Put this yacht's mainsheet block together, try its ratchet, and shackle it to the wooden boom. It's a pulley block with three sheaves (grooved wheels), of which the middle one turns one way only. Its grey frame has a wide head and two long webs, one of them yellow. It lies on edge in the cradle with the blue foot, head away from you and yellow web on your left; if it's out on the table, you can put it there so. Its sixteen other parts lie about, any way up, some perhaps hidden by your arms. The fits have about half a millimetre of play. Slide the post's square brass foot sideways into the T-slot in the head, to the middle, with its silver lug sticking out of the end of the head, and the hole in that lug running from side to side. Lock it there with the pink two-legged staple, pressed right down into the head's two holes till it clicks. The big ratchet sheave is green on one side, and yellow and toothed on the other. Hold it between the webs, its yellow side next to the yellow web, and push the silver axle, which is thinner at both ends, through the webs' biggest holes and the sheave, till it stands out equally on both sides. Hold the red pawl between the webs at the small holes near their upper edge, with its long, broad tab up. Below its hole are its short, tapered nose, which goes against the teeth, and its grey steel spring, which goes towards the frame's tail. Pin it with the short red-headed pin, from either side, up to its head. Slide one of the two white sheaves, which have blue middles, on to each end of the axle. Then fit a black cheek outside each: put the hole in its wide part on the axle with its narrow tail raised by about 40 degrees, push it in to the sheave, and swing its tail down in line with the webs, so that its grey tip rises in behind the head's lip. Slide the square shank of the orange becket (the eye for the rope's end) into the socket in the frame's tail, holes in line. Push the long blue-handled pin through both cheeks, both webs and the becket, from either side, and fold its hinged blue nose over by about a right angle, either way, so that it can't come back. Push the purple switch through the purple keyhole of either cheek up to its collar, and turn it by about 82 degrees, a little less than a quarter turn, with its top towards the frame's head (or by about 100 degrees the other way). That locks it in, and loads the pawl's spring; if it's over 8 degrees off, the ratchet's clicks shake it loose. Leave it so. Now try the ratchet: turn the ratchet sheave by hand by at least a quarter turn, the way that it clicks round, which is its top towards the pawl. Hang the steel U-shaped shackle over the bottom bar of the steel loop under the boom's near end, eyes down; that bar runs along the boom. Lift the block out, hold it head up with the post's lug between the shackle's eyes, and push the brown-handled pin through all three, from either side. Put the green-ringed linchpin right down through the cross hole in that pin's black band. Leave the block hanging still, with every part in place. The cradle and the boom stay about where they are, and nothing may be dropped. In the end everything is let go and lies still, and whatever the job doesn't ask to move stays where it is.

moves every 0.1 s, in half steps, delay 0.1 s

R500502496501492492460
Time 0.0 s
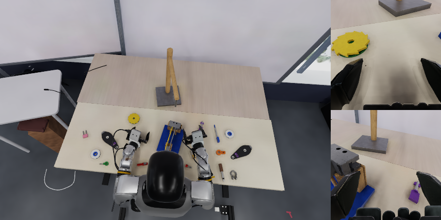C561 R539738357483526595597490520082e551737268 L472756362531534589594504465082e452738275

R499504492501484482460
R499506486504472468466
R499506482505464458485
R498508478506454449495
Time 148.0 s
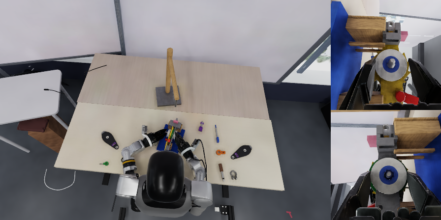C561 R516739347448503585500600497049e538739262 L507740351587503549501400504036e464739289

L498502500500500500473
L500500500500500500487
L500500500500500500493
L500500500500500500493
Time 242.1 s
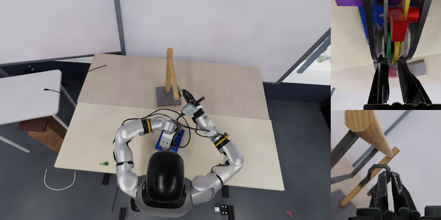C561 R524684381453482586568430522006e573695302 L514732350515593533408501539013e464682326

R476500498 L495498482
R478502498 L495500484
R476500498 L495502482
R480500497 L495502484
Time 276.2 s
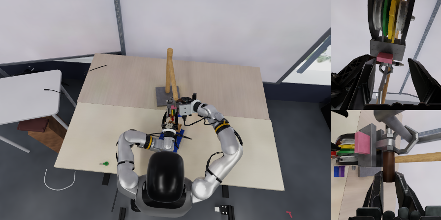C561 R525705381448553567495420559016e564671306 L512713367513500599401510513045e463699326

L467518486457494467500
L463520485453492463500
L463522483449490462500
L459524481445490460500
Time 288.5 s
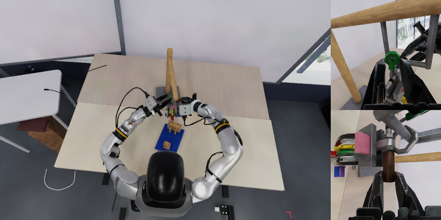C561 R525705381448553568495420559016e564671306 L509693377582491556557514419019e442707317

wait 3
L502500498
L502500496
L502502496
L502502496
L502502498
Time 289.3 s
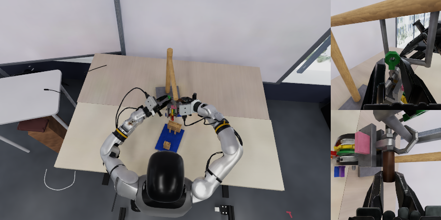C561 R525705381448553568495420559016e564671306 L509694377582492556557513419019e442707316

L502502500
L502504500
L500506500
L500508502
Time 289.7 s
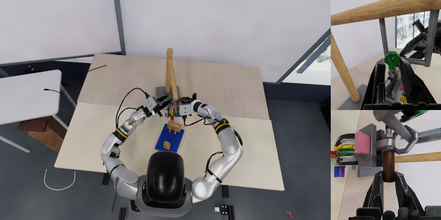C561 R525705381448553568495420559016e564671306 L509694377582491556557513419019e442707316

L500508502
L500506502
hold
hold
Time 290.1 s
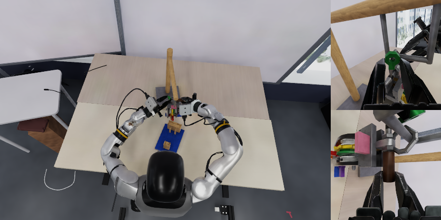C561 R525705381448553568495420559016e564671306 L509695378582491556557513419019e442708316

hold
L500506500
L500510502
L500512502
L500514502
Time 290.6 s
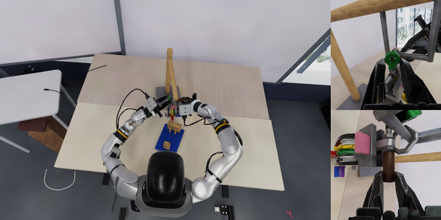C561 R525705381448553568495420559016e564671306 L509696378582491556557513419019e442709316

L500512502
L500510502
L500508502
L500508500
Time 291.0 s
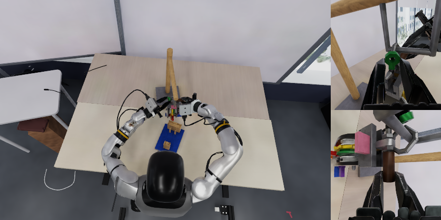C561 R525705381448553568495420559016e564671306 L509698378582492556557513419019e443710316

L500504500
hold
hold
hold
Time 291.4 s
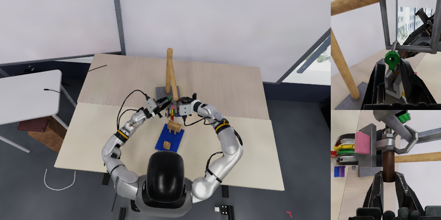C561 R525705381448553568495420559016e564671306 L509699378582491556557513419019e443710316

R500500500500500500514 L500500500500500500514
R500500500500500500510 L500500500500500500509
R498500500500500500506 L500500500500500500505
R490500497
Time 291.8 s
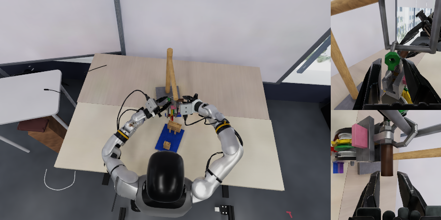C561 R527705382450553569497420559025e564671306 L509699378582492556557513419029e443710316

R490500497
R492500497
R497496492 L494502496
R503492488 L487502491
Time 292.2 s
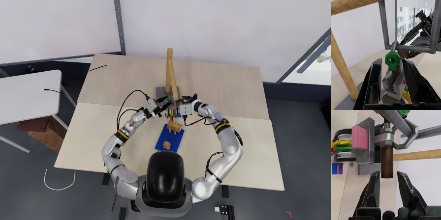C561 R526705381450553568496420559025e564671306 L509699378582492556557513419028e443710316

R513484479 L475500482
R520482472 L466494476
R522482466 L464492473
R520484468 L468492472
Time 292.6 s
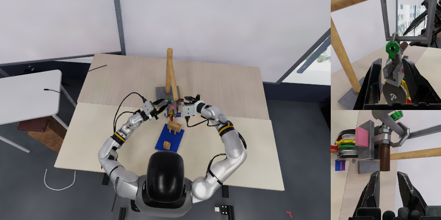C561 R529701378449552569497419558025e567670302 L504701375582493557557514419028e439710313

R516488473 L472490476
R511494479 L479490482
R509496481 L481490485
R507496483 L483492487
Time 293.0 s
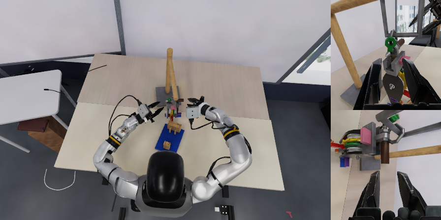C561 R532698374449552569497419559025e570669297 L500701372582493556557514419028e435710308

R509496485 L483492487
R507496487 L485492489
R507496487 L485494489
R507496487 L485494491
